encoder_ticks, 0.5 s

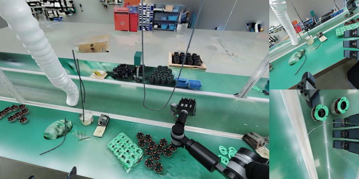R joints 125 -77 -122 -41 115 -61 -94, 627 -343 45, -21 -9 -97, -38 92 0, 73, tips -113 -55 138, -129 -136 137, -105 -158 137, -80 -175 129. L joints -9 -65 -157 134 -116 -81 -16, 218 409 141, 89 29 -35, 30 -95 -3, 114, tips -111 41 144, -161 175 130, -136 197 130, -109 215 122. Torso joints 30. Base. Camera 41 2 819, 75 0 -66, 0 -100 0
3475,1171,662,1583,3352,1358,974,73,-113,-55,138,-129,-136,137,-105,-158,137,-80,-175,129,1945,1307,256,3571,731,1123,1866,114,-111,41,144,-161,175,130,-136,197,130,-109,215,122,30,0,0,2048

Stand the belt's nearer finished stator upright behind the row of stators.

3475,1166,653,1601,3346,1358,995,72,-114,-55,137,-129,-136,137,-105,-157,137,-79,-175,129,1945,1307,256,3571,731,1123,1866,114,-112,41,144,-161,174,130,-135,196,130,-109,215,122,30,0,0,2048
